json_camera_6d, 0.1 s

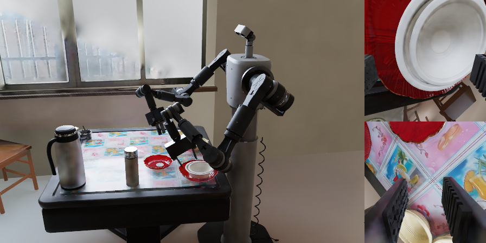R -125 65 1960, 34 94 -5, -66 27 70, 29. L 31 205 1682, 41 82 40, 87 -48 10, 80. Camera 878, 0 -94 -34
{"right": {"position": [-0.125, 0.065, 1.960], "rotation": [-0.672, 0.209, -0.711, -0.658, 0.272, 0.702], "gripper": 0.029}, "left": {"position": [0.031, 0.205, 1.682], "rotation": [-0.280, -0.309, 0.909, 0.869, -0.484, 0.103], "gripper": 0.080}}

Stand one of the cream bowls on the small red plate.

{"right": {"position": [-0.052, 0.088, 2.018], "rotation": [-0.340, 0.312, -0.887, -0.822, 0.361, 0.441], "gripper": 0.029}, "left": {"position": [0.031, 0.205, 1.682], "rotation": [-0.280, -0.309, 0.909, 0.869, -0.484, 0.103], "gripper": 0.080}}
